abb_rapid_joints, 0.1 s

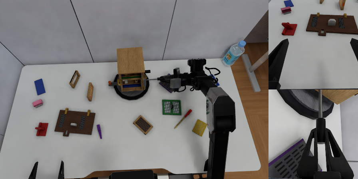R joints 2 136 -100 16 58 -92, 503 -172 67, 30 86 -41, 77 3 64, 14. L joints 2 1 -4 8 -1 1, 120 329 101, 99 2 -15, 1 -100 -4, 97. Camera 72 -12 879, 42 -1 -91, -5 -100 -1
T_ROB_R: MoveAbsJ [1.7,135.7,-100.4,15.6,58.4,-92.2], vmax, fine, tool0;
T_ROB_R: g_MoveTo 14.0;
T_ROB_L: MoveAbsJ [1.8,1.4,-3.8,8.4,-1.3,1.5], vmax, fine, tool0;
T_ROB_L: g_MoveTo 97.0;

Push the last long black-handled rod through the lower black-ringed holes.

T_ROB_R: MoveAbsJ [2.6,135.4,-99.5,13.6,57.9,-91.1], vmax, fine, tool0;
T_ROB_R: g_MoveTo 0.0;
